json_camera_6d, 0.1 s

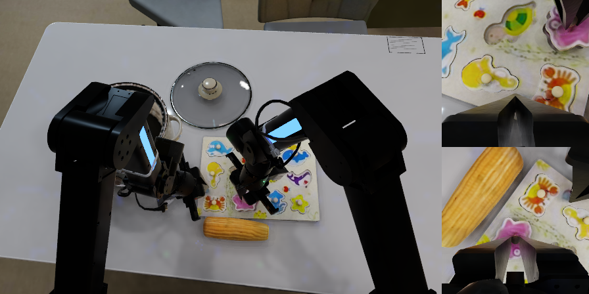R 54 123 851, -15 57 81, -54 -73 42, 11. L -38 101 886, 51 18 84, 26 90 -35, 0. Camera 850, -6 -46 -89
{"right": {"position": [0.054, 0.123, 0.851], "rotation": [-0.827, 0.374, -0.419, -0.541, -0.731, 0.415], "gripper": 0.011}, "left": {"position": [-0.038, 0.101, 0.886], "rotation": [0.822, -0.395, -0.410, 0.258, 0.900, -0.350], "gripper": 0.000}}

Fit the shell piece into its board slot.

{"right": {"position": [0.055, 0.123, 0.854], "rotation": [-0.826, 0.377, -0.419, -0.543, -0.731, 0.414], "gripper": 0.000}, "left": {"position": [-0.049, 0.116, 0.890], "rotation": [0.850, -0.401, -0.340, 0.269, 0.887, -0.374], "gripper": 0.000}}
